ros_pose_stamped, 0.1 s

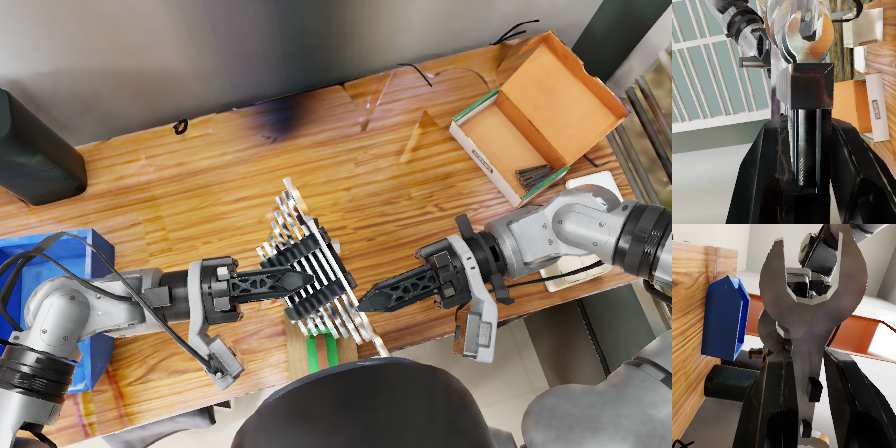R 167 -38 181, -10 99 -5, -19 3 98, 17. L 206 15 177, -14 -99 -1, 17 -1 -99, 19. Camera 87 15 698, 30 -8 -95, -27 -96 0
right_pose: {position: {x: 0.1669, y: -0.0379, z: 0.1809}, orientation: {x: -0.103, y: 0.716, z: 0.690, w: 0.031}}
right_gripper: {position: 0.0172}
left_pose: {position: {x: 0.2063, y: 0.0150, z: 0.1769}, orientation: {x: 0.109, y: 0.704, z: -0.702, w: 0.010}}
left_gripper: {position: 0.0190}

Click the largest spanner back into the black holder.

right_pose: {position: {x: 0.1687, y: -0.0379, z: 0.1763}, orientation: {x: -0.102, y: 0.718, z: 0.688, w: 0.031}}
right_gripper: {position: 0.0000}
left_pose: {position: {x: 0.2055, y: 0.0151, z: 0.1756}, orientation: {x: 0.105, y: 0.710, z: -0.696, w: 0.009}}
left_gripper: {position: 0.0000}
